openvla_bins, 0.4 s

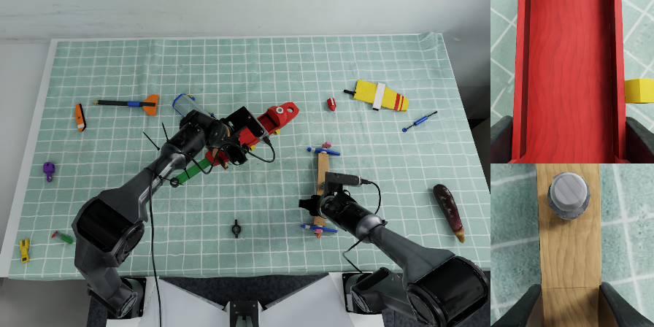R 212 117 915, 4 8 100, 99 13 -5, 30. L -26 -54 879, 26 10 96, 59 77 -24, 58. Camera 928, 0 -36 -93

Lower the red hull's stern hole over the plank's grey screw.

128 128 128 128 128 128 42 141 142 117 123 155 177 111
